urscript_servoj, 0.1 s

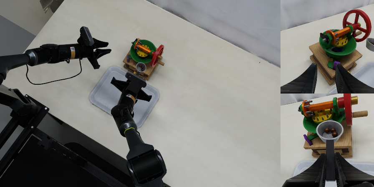R joints 56 95 -46 87 -29 -46, 323 -24 161, 77 27 -58, 15 -96 -24, 11. L joints -14 84 -35 59 -24 -48, 362 140 194, 72 -51 -47, -57 -82 3, 25. Camera -31 -272 1307, 26 17 -95, 54 -84 0
servoj([0.9858, 1.6569, -0.8114, 1.5212, -0.5067, -0.8046]) # right
rq_move(227) # right
servoj([-0.2524, 1.4676, -0.6153, 1.0357, -0.4146, -0.8437]) # left
rq_move(190) # left

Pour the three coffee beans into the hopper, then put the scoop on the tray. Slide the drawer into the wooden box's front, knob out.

servoj([0.9471, 1.7304, -0.9034, 1.3801, -0.4293, -0.7490]) # right
rq_move(254) # right
servoj([-0.1853, 1.4368, -0.5648, 1.0839, -0.5554, -0.7987]) # left
rq_move(188) # left
